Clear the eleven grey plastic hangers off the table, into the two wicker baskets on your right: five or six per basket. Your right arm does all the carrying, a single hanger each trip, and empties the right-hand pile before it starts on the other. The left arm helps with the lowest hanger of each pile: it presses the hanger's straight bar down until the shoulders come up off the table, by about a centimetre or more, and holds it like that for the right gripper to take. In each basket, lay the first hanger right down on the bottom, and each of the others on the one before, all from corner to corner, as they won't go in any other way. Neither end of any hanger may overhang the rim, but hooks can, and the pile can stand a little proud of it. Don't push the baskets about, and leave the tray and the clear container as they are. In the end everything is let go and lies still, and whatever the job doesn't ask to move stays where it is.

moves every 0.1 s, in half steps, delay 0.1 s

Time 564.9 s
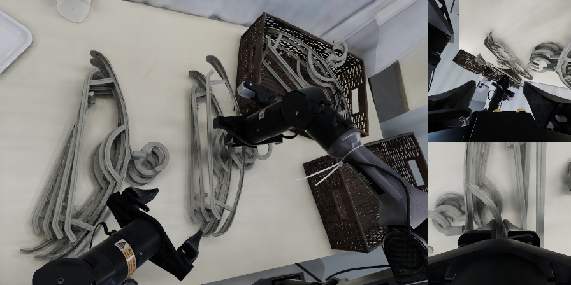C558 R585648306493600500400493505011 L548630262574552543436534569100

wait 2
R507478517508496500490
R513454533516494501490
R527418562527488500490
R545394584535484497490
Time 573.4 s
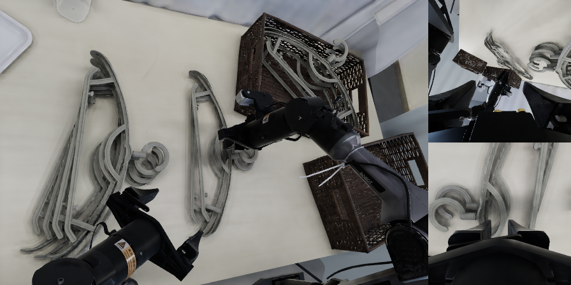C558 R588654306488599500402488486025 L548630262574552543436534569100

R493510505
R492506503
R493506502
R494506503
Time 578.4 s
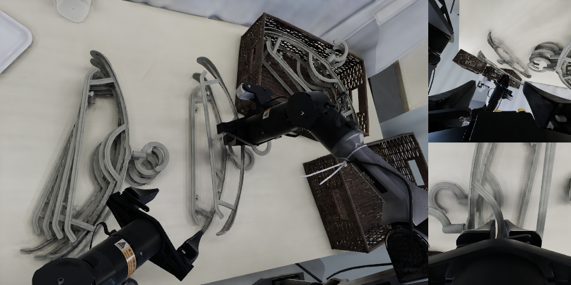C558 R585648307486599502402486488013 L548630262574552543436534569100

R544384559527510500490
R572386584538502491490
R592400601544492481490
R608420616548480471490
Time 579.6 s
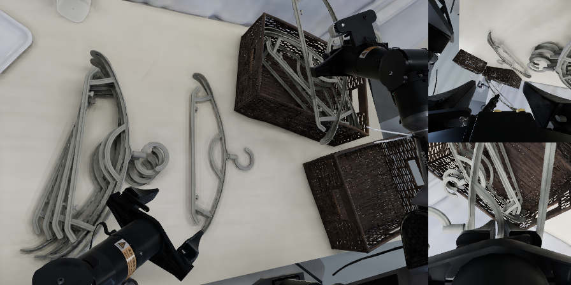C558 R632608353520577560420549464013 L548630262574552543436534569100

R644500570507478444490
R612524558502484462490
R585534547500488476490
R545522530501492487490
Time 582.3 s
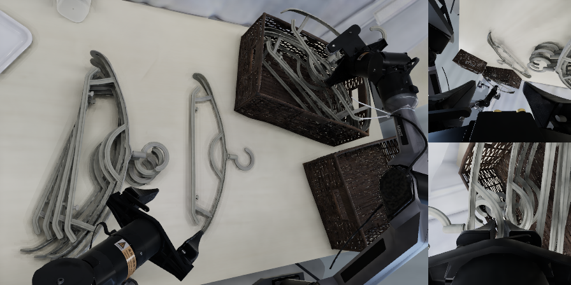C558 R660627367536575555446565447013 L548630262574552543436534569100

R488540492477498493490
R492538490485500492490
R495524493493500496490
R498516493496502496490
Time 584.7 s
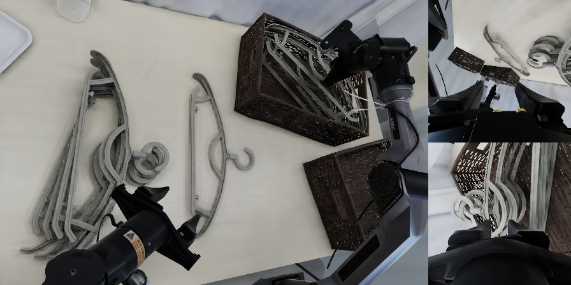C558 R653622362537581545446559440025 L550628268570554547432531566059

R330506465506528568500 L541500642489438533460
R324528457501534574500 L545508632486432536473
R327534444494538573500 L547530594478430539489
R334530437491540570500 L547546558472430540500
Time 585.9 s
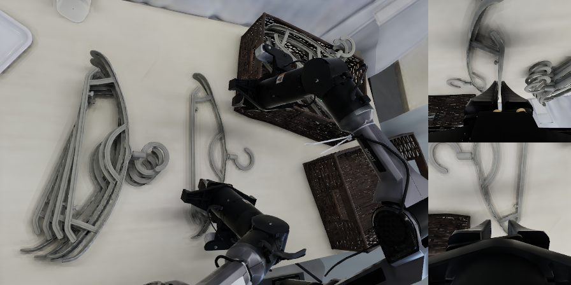C558 R586641324487598512401487506025 L572656281492586551401490501009

R487584413460530494500 L493514502
R491576441468520493500 L493510502
R496550469480508495500 L493510502
R498526482489504498500 L493510502
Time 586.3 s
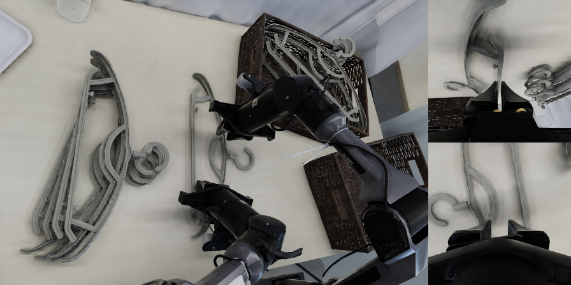C558 R584654312492600495403494524025 L571657280491586550401490500009

R498508487494502500500 L493508502
R500502492 L494504503
R500502492
R498502490
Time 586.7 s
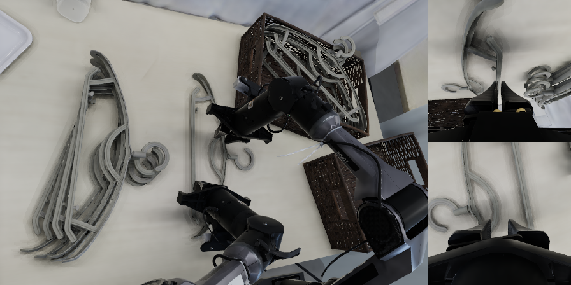C558 R584656311493599493403495525025 L571658280490586550401488500009

R500502492
R501502493
R501500496
hold
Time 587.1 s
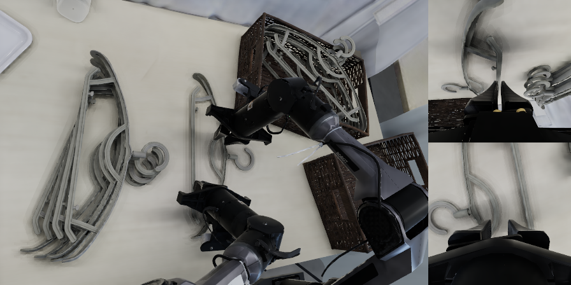C558 R584656310493599491404495526025 L571658280490586550401488500009

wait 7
L500510500
L501520499
L503526500
L501526501
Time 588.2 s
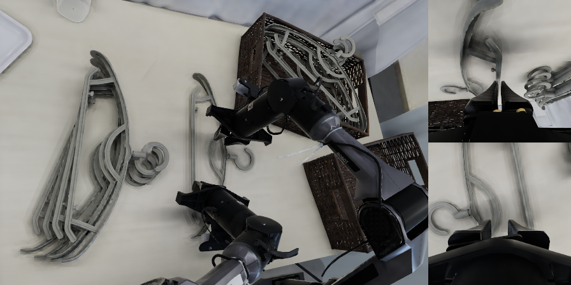C558 R584656310492599491404495526025 L570660280490586550401488501009

L500522500
L497520500
L494518500
L493518499
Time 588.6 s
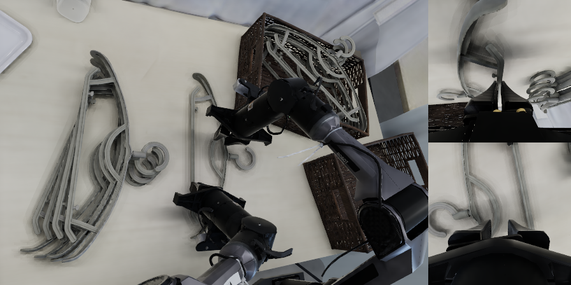C558 R584656310492599491404495526025 L570663281490586551401488501009

L493518499
L493514499
L496512499
L496510499
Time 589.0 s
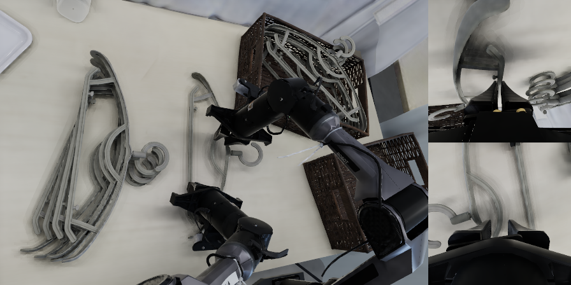C558 R584656310492599491404495526025 L569664281490585551401488501009

L497510497
L497510497
L497508497
L497508497
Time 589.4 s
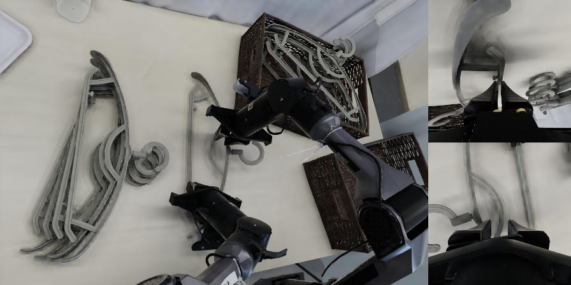C558 R584656310492599491404495526025 L569665281490585551401488501009

L500506497
L500504497
L500504497
L500504497
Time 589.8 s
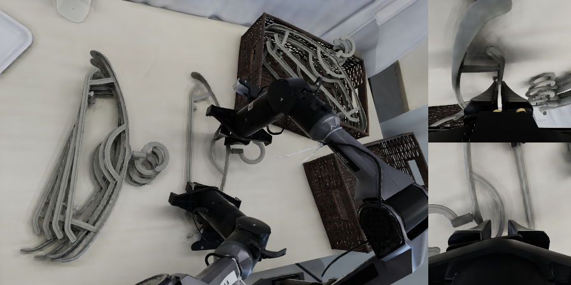C558 R584656310492599491404495526025 L569665281490585551401488500009

L500504497
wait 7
R497514500500500494500
R496528499500500492500
R494538500499502489500
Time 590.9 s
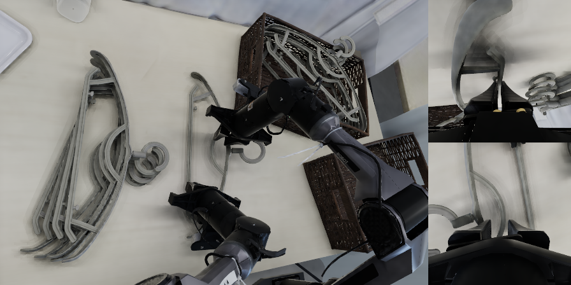C558 R584656309493599491404495526025 L569665281490585551401488500009

R494544503499502486500
R499542504501502487500
R499536507504502490500
R502528510504500493500
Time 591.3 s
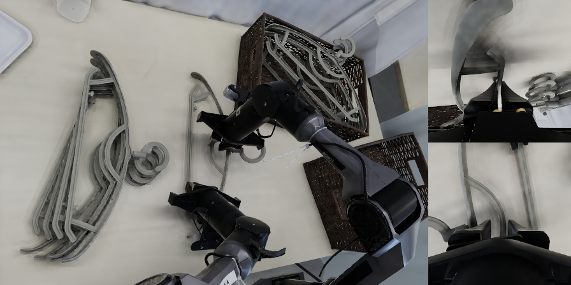C558 R583662307499599489404502526025 L569665281490585551401488500009

R503526508504500496500
R505520507
R505518507
R506516505
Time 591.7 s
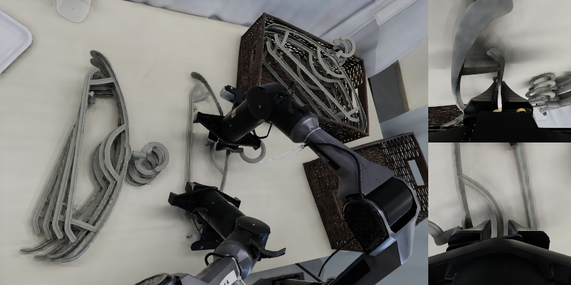C558 R582664308500600490404502526025 L569665281490585551401488500009

R506514505
R507514504
R507514504
R507512504500500497475
R506508503500500497475
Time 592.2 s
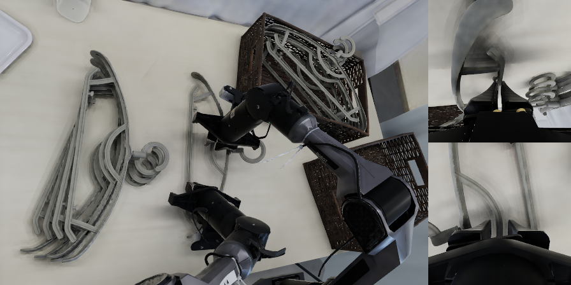C558 R582665308500600491404503526018 L569665281490585551401488500009

R504504501500500497489
R503502503500502500491
R503502503500502500491
R501502501500500500491
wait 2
L500486503
L500472503
R501490501 L503440497
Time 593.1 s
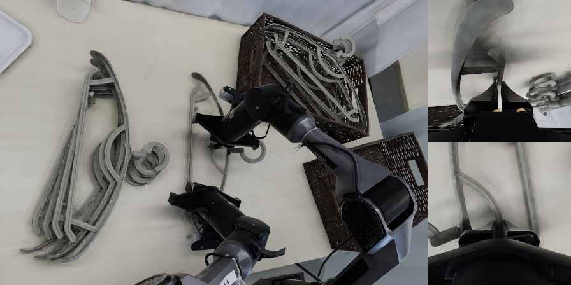C558 R582665308501600490404503526010 L569665281490586551401488500009

R501476501 L504408490
R501460501 L505372483
R500444503 L509350478507500498500
R494420500509500505491 L510358480508504494500
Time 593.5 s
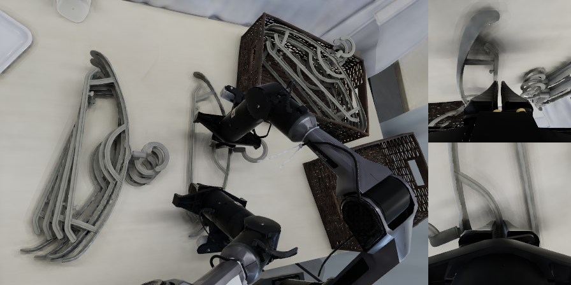C558 R584664309502599490404505526010 L568656279488587548401487499009

R492398500516500509491 L506374478508508488500
R492416500513500509491 L502402486507508490500
R493446496507500507491 L502424491507506490500
R494472492 L500448494507504495500
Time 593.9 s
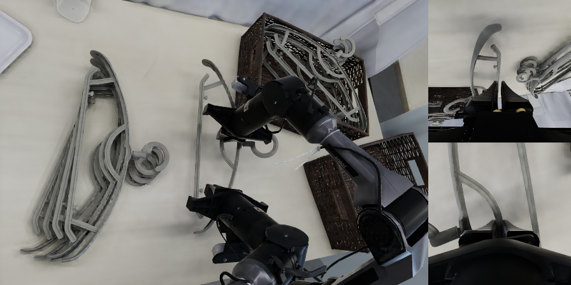C558 R583654310499600497404500527010 L570641276493586551400491502009

R494480492 L500462497
R494480492 L499468499
R493480493 L497468500
R493482493 L497468500
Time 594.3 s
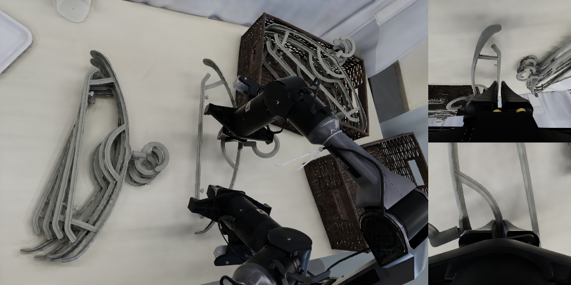C558 R583652310499600497404500527010 L570640275495586551400492502009

R494488495 L497468500
R493494496 L497472503
R494498497 L499480504
R494500497 L500488506
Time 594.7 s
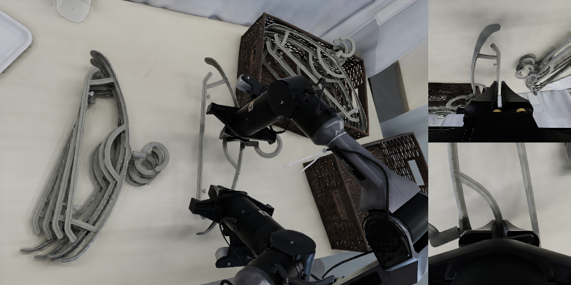C558 R583651309499600497404500527010 L570637275495585552400493502009

L503494503
L503496503
L504496501
L504496501
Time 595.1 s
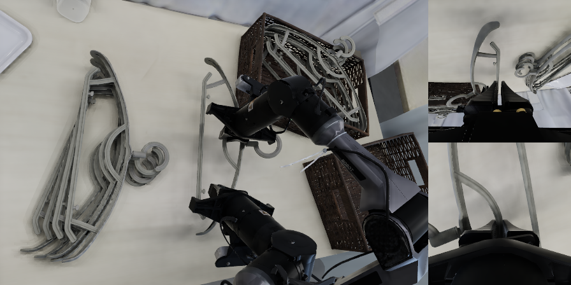C558 R583651309498600497404499527010 L569636275495585553400492503009

hold
hold
hold
hold
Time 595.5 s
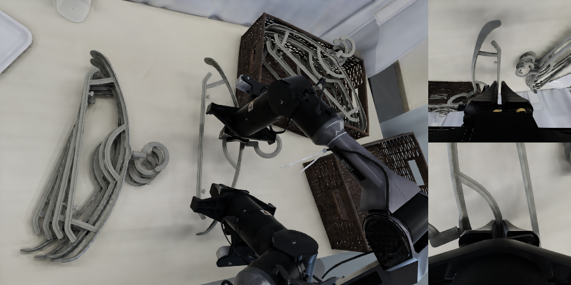C558 R583651309498600497404499527009 L570636275496585553400493503009

R512480519507494504491 L477490514500494500540
R527460538513490506491 L455478526501490499540
R553426564525482509491 L416454537503486497540
R574400585533478511491 L383442543503480497540
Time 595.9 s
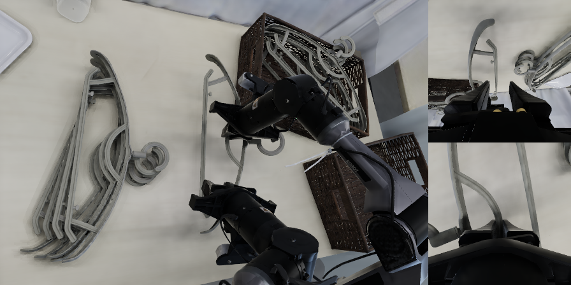C558 R585647312496600500403496524009 L567633277496584553400495501049

R594380590541474508491 L372422517508488494540
R604374585543470503491 L373408488511494491528
R611370571544470496491 L383406451514508488511
R615370561545470492491 L391408429515516484500
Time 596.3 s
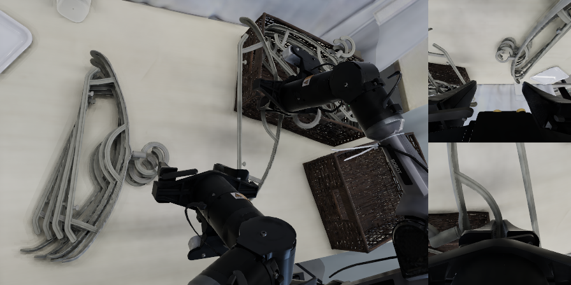C558 R599629325490597520401488508009 L547617279497582558400501494098

R618370545543472485491 L395428408516526482500
R624368536544472481491 L400444396519534479500
R630372523542472471491 L397474394522540479500
R637376513539474465491 L395494395521546476500
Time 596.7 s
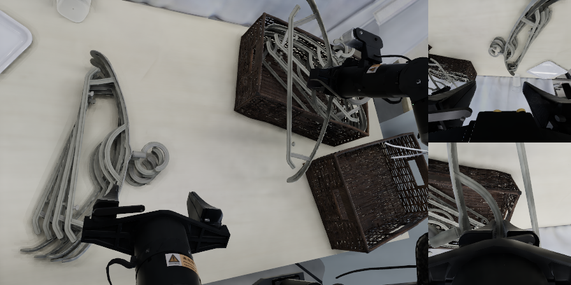C558 R618608333491591541401495491009 L528603263515575565401512509099

R649402499532472453491 L408524411521546476500
R662424490521472444491 L420542428520544475500
R673464481508470437491 L446548452516536479500
R682492478498470434491 L468546466513528485500
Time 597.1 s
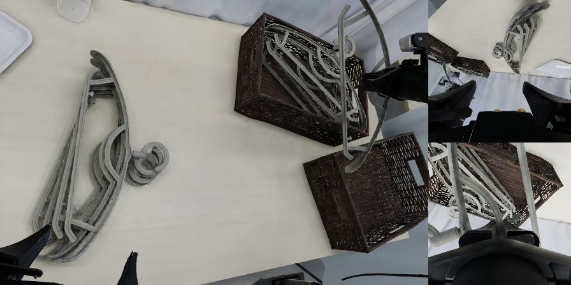C558 R642594333503584554405519476009 L510605249541562566409524534099

R682518468487470434491 L490530481508518491500
R679534459478470437491 L505516488503510494500
R673546448471470442491 L512508492498506496500
R670554440467468446491 L512506495
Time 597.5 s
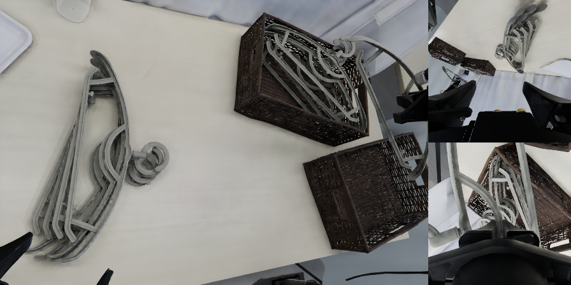C558 R670596326521584551421545458009 L506609246550557566414526543099

R665558428461468451491 L510508495
R661558419458466454491 L508508497
R647556412458468460491 L507506498
R635554409460468464491 L503502500
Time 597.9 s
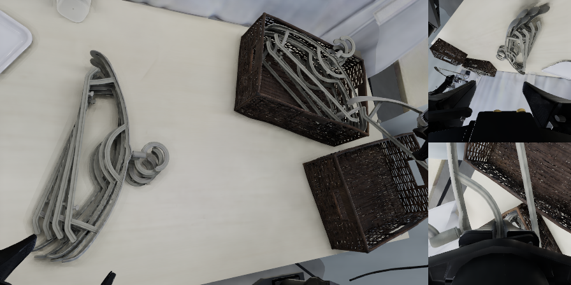C558 R694605314534586538443551435009 L507610245551557564414527544099

R606544424466474472491
R583534438471478479491
R551520465482488487491
R532512483491494492491
